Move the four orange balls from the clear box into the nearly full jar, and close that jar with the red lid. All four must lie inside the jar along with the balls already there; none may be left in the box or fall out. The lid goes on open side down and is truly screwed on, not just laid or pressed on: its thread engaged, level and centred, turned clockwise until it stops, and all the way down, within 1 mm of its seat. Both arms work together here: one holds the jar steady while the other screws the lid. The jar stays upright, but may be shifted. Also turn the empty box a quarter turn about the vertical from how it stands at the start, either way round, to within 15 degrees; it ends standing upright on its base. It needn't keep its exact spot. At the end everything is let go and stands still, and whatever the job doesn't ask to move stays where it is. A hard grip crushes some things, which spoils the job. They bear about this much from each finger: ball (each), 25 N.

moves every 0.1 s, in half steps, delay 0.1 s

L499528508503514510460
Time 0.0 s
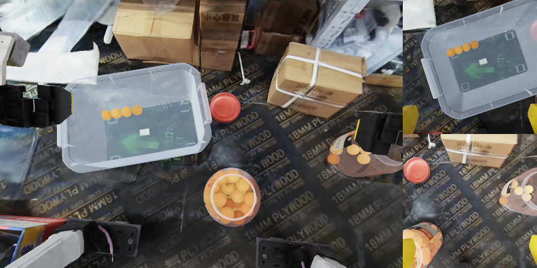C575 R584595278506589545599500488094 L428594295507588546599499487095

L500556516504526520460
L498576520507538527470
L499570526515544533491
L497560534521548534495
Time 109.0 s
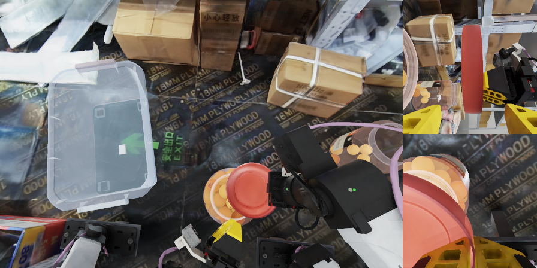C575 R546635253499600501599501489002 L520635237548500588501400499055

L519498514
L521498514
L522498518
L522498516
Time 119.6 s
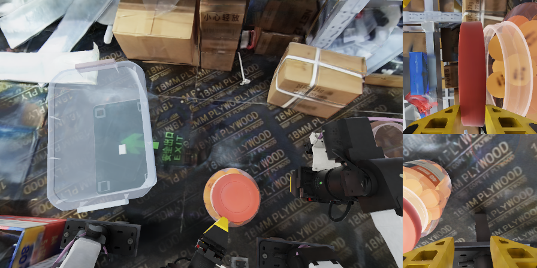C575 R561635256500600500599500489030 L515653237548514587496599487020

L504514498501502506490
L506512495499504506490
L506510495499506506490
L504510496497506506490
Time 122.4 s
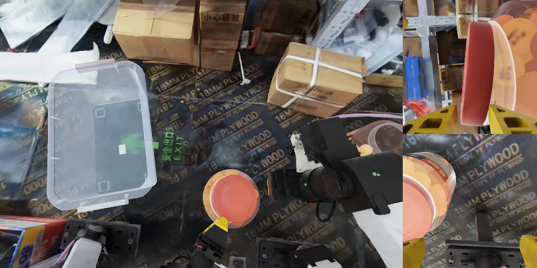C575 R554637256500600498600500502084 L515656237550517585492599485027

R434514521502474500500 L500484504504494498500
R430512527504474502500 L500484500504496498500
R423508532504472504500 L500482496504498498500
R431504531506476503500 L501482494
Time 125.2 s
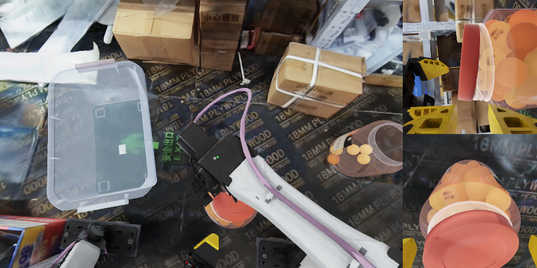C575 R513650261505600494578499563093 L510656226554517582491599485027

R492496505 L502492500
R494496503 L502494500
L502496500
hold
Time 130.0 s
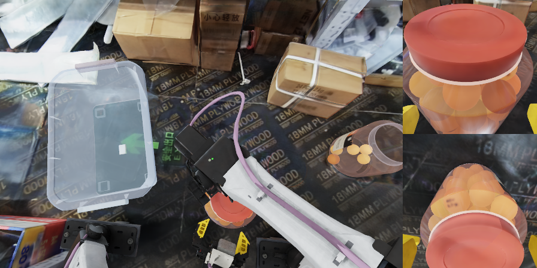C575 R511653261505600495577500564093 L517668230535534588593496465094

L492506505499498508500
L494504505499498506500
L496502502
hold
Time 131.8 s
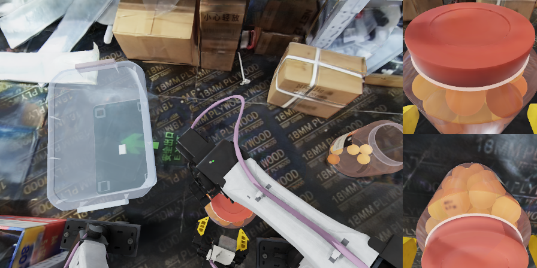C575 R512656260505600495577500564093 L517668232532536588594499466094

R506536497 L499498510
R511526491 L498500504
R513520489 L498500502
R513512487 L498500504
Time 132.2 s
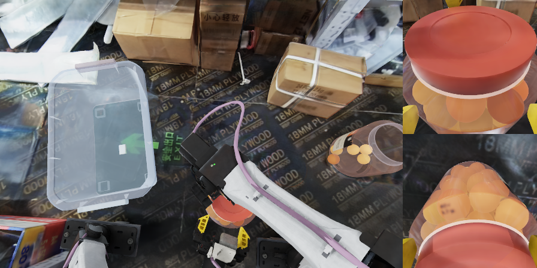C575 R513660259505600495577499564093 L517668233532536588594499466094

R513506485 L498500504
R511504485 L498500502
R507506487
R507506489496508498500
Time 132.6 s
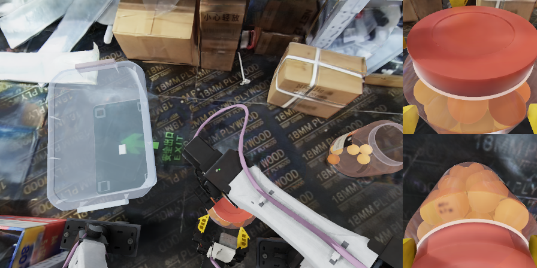C575 R515661259504600497577499564093 L517668233533536587594499465094

R507506491496516498500
R509506493494526501500
R511506493494534501500
R515506492494542501500
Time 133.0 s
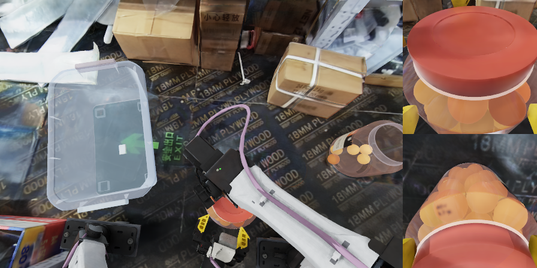C575 R515661259504600497581498559093 L517668234533536587594498465094

R513504493494548501500
R513506493494550501500
R513506493492550503500
R515506490492550503500
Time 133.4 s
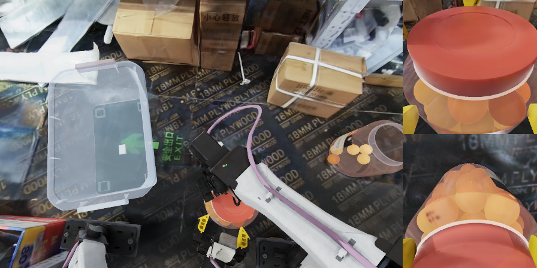C575 R517661261503600497591498540093 L517668234533536587594498465094

R513506489492550503500
R511506489492550503500
R511506489492552505500
R511506487492552505500
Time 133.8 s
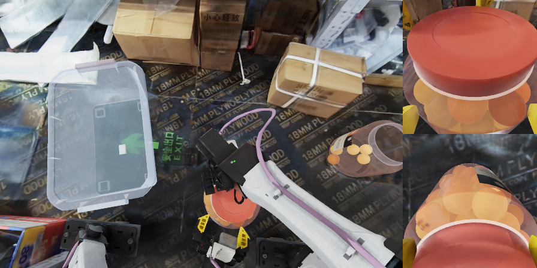C575 R521661261503600497598498518093 L517668234533536587594498465094

R509504485493552507500
R507504485493550507500
R507506485493550507500
R505506485493550507500
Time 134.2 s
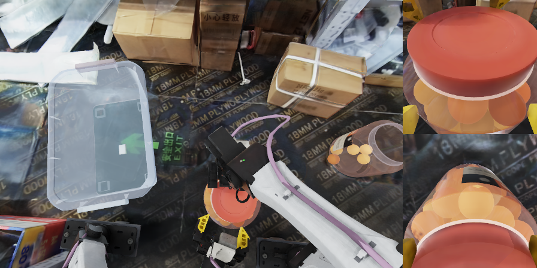C575 R524661262501600497600498494093 L517668234533536587594498465094

R504506483493552507500
R504506483493552507500
R502506484493552507500
R500506484493552509500
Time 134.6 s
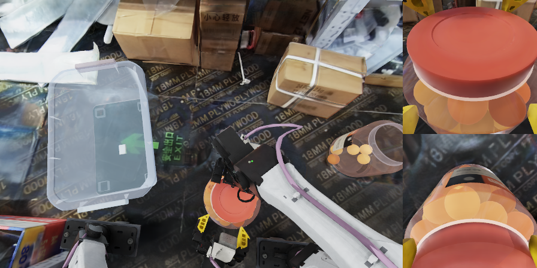C575 R527661261501600497595498470093 L517668234533535588594498465094

R500506482495552509500
R500504482495552509500
R498506482495552509500
R498506482493552509500
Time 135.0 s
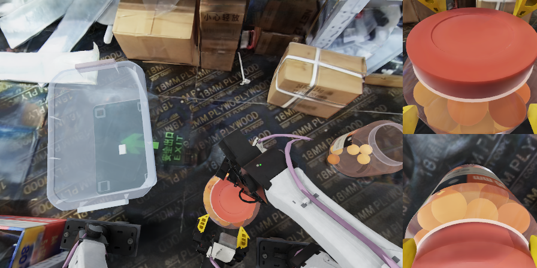C575 R529661260500600498586499448093 L517668234533535588594499465094

R496506482495552509500
R496506482495552511500
R494506482495552511500
R494506482495552511500
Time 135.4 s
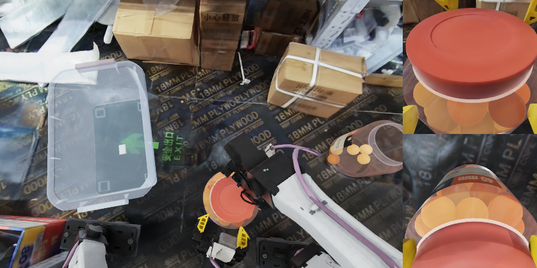C575 R531661258499600498571499430093 L517668234533535588594499465094

R492506483495552511500
R492506483495552511500
R490506483497554510500
R490506483497554510500
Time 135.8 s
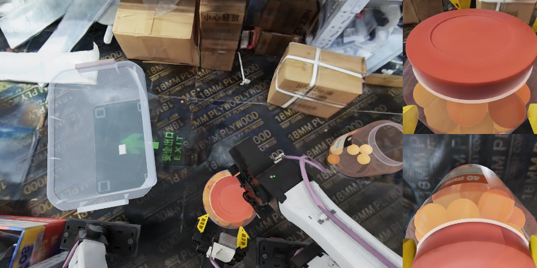C575 R533661256498600499553500415093 L517667234533535588594499465094

R488506483497552510500
R487504485497544510500
R487504489499536508500
R485504491499524508500
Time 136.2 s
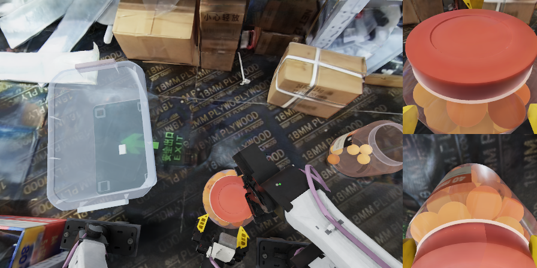C575 R534661253496600499532501405093 L517667234533535588594500465094

R483504492499514508500
R483504496499508508500
R482504498499504506500
R482504498499504506500
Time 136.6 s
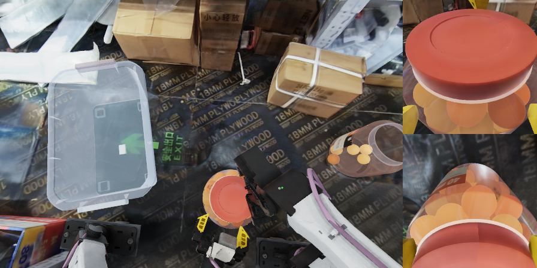C575 R535661252496600500525501403093 L517667234533535588594500465094

R482504498499502506500
R482504498499502508500
R484504500499502506500
R484504500499502506500
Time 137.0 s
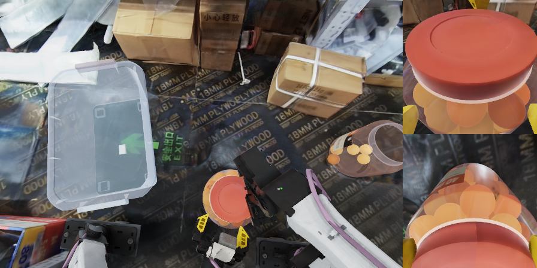C575 R534661252496600499525500403093 L517667234533535588594500465094

R486504499499500506500
R486504499499500508500
R486504499499500508500
R486504499499500508500
R486504499499500508500
R486504499499500508500
R486504499499500508500
R486504499499500508500
R486504499499500508500 L500502502
R486504499499500506500
R486504499499502508500 L502502504
R486504499499504508500 L503502506
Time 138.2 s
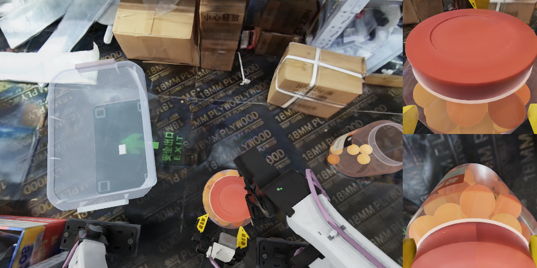C575 R534661252497600500524500403093 L517667234533535588594500465094

R486504497499510508500 L503502506
R485504495499514508500 L503502506
R487504493499518508500 L502502504
R485502493499518508500 L503502506
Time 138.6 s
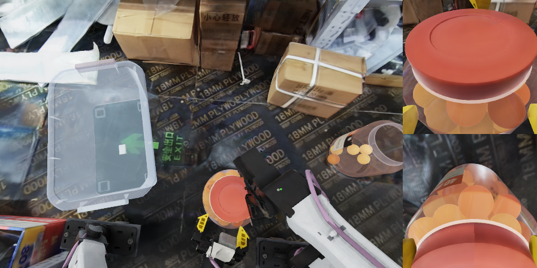C575 R535661251497600500520500402094 L517668234533535588594500465094

R485500495499514508500 L502502504
R485500495499512508500 L503502506
R486500497501508508500 L502502504
R486500499501506508500 L502500504
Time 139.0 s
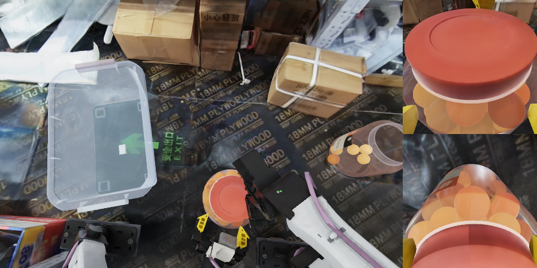C575 R535661251497600500514500401094 L517668234533535588594500465094

R484498500501502508500 L502502504
R484498500499502508500 L503500506
R484498500499502508500 L502500504
R484498500499500508500 L502502504
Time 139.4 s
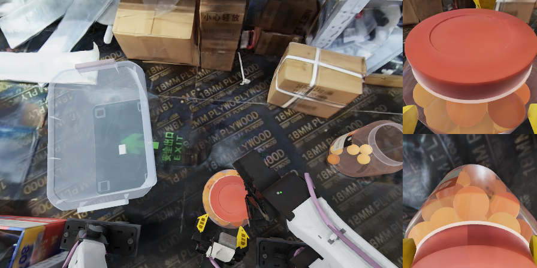C575 R535661251497600500512500401094 L517668234533535588594500465094

R484498500499500508500 L502502504
R484498500499500508500 L502500504
R484498500501500508500 L503500506
R484498500499500508500 L503500506
R484498500499500508500 L502500504
R484498500499500510500 L502502504
R484498502499500510500 L503500506
R494498501499502510500 L503500506
R502498502499502508500 L502500504
R510498503499502508500 L497502490
R518498504501500506500 L492502475
R533492507 L486502459
R545486508 L481502452
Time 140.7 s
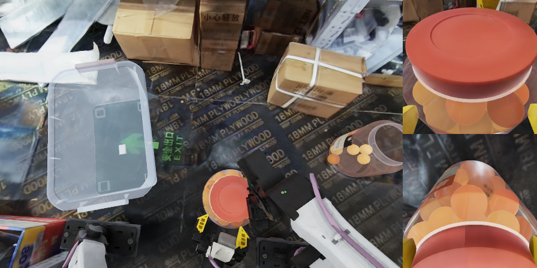C575 R535661250492600499510499400094 L517668233533536587594497466094

R551464509504494496500 L471502455507502507500
R553452503503492490500 L465498469513500511500
R550446495499492486500 L466494481515500513500
R546446494499492486500 L473490493515500513500
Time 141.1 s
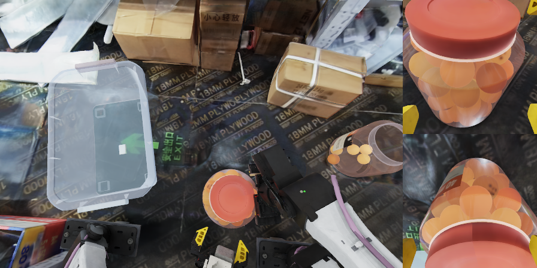C575 R537657253486599502508503400094 L516669224534539585594492466094

R545454490496492484500 L478488502515500513500
R545462488494492484500 L485486508517502512500
R543466488494492484500 L488488505517504510500
R541470490496494484500 L488488505517504510500
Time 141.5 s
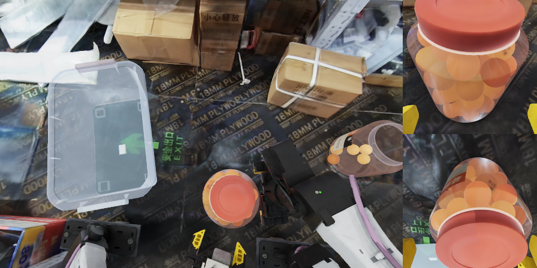C575 R539651253486599502509503400094 L514669223532540586594492468094

R539472490496494484500 L490488505517504512500
R537472490498494484500 L490488505517504510500
R537472492498494484500 L494486505515504509500
R537474492499496486500 L496486504511504505500
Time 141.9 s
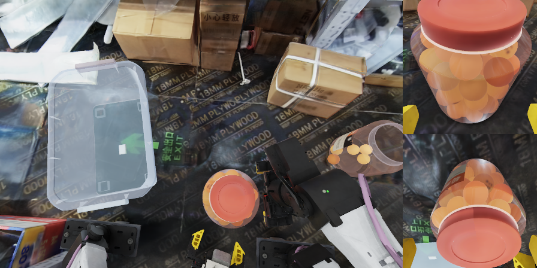C575 R540648253486599501509502400094 L513669223531538587595496468094

R537480492499496486500 L498490504506502503500
R535486493499496486500 L500494502
R533488493498494484500
R532488495499494486500
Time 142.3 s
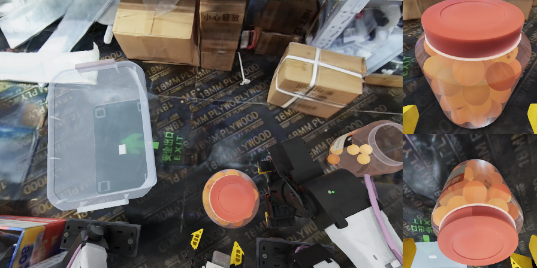C575 R541647252486599501509502400094 L513668224532535588594499466094

R532488495499496486500
R530492497501496486500
R524496496501496488500
R516498496499498492500
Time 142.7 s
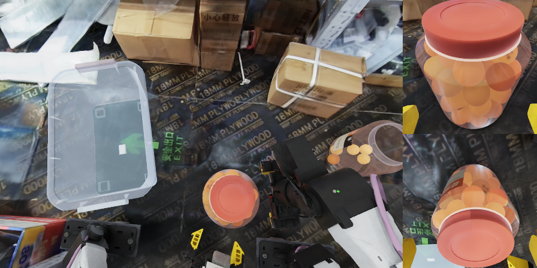C575 R543645252490599500511501401094 L513668224532535588594500466094

R508500499
hold
hold
hold
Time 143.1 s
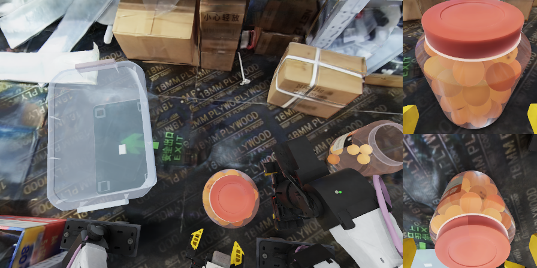C575 R545645252493600500512501401094 L513668224532535588594500466094

hold
hold
hold
hold
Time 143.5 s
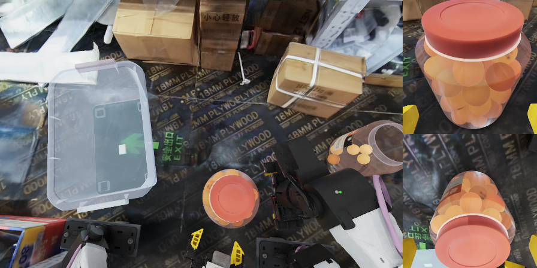C575 R545645252493600500512501401094 L513668224532535588594500466094

hold
hold
hold
hold
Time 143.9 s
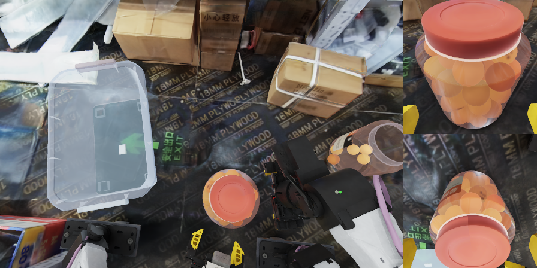C575 R545645252493600500512501401094 L513668224532535588594499466094

hold
hold
hold
hold
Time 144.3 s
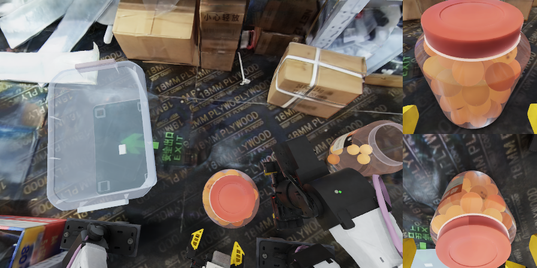C575 R545645252493600500512501401094 L513668224532535588594499466094

done
